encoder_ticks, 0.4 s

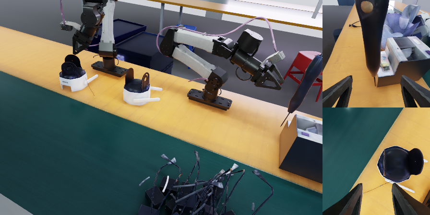R joints 26 67 61 -78 33 82, 213 -276 205, 32 -44 -84, -84 -53 -4, 40. L joints 81 17 17 -17 1 -3, 41 520 206, 17 94 -30, 99 -16 6, 65. Camera 881 421 580, -75 -32 -58, -44 90 7
2344,2815,2747,1166,2418,2986,40,2974,2241,2241,1850,2063,2016,65

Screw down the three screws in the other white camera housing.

2359,2825,2795,1077,2440,3016,40,2976,2229,2298,1760,2058,2013,65
